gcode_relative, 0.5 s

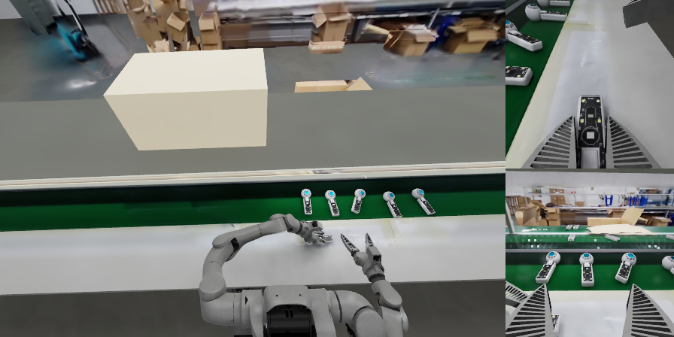R 344 -429 160, 93 -1 -36, -1 -100 0, 119. L 383 -300 38, 2 -71 -71, -100 -3 0, 45. Camera -82 78 1270, 63 1 -78, -2 -100 -3

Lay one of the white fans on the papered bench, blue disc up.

T2 G91 G1 X-0.1 Y0.3 Z-0.5 A0.1 B0.1 C0.0 S83.7
